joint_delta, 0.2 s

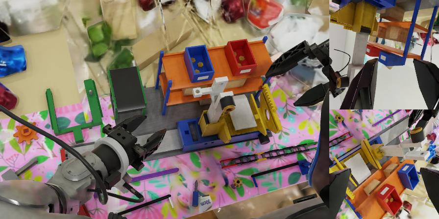R joints -94 -85 102 8 10 -63 30, 238 -125 215, 0 68 -74, 44 66 61, 80. L joints -77 70 -133 -3 94 47 20, 265 84 121, 48 -81 -34, 81 56 -19, 41. Camera 20 194 715, 40 -21 -89, -28 -95 10

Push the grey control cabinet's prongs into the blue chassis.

R500500500500500500500501 L528543487434484516428502
